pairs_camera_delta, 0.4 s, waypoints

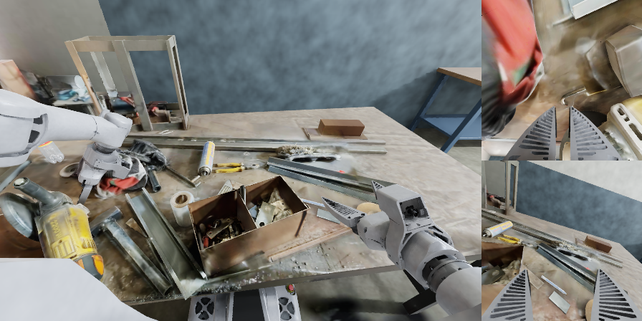R 279 85 501, -1 -28 96, 94 -32 -9, 119. L -580 140 710, -58 75 33, 34 59 -73, 24. Base. Camera 620, 1 -78 -63

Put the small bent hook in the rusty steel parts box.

R: position x=+0 y=+0 z=+0 | L: position x=-14 y=+8 z=+8 rotation rx=+0.4 ry=+0.0 rz=+0.0 grip=+1 | base forward=+0 left=+0 turn_left=+0.0
